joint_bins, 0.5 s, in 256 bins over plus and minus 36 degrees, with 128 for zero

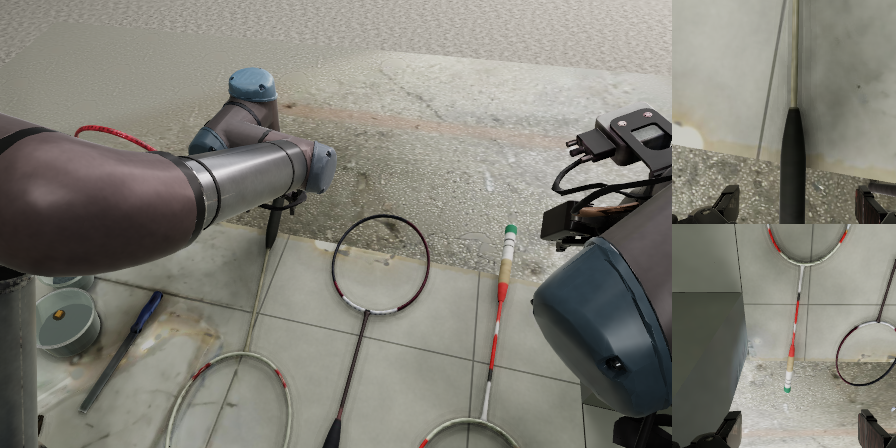R joints 44 -127 110 -95 -69 -42, 378 -264 436, 50 -1 -86, 0 100 -1, 87. L joints 81 -60 93 -123 -90 -17, 658 230 58, 1 0 -100, -15 99 0, 88. Camera 13 -71 835, 63 15 -76, 24 -97 0

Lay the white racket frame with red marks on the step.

128 128 128 128 128 128 254 128 135 133 115 128 128 164
